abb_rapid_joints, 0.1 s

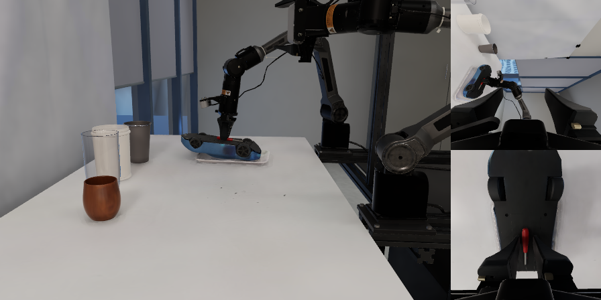R joints 19 109 -75 -1 54 21, 372 -198 79, 13 0 -99, -8 -100 -1, 25. L joints -10 39 -40 -82 34 -8, 218 127 397, 73 -69 -3, -1 -5 100, 83. Camera 273 1023 321, 8 -97 -23, -100 -8 0
T_ROB_R: MoveAbsJ [18.6,109.3,-74.8,-0.9,53.8,20.8], vmax, fine, tool0;
T_ROB_R: g_MoveTo 24.5;
T_ROB_L: MoveAbsJ [-9.9,39.4,-40.0,-82.4,34.3,-7.9], vmax, fine, tool0;
T_ROB_L: g_MoveTo 83.3;

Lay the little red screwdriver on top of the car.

T_ROB_R: MoveAbsJ [19.2,103.9,-76.8,-0.9,59.5,21.3], vmax, fine, tool0;
T_ROB_R: g_MoveTo 65.1;
T_ROB_L: g_MoveTo 84.0;
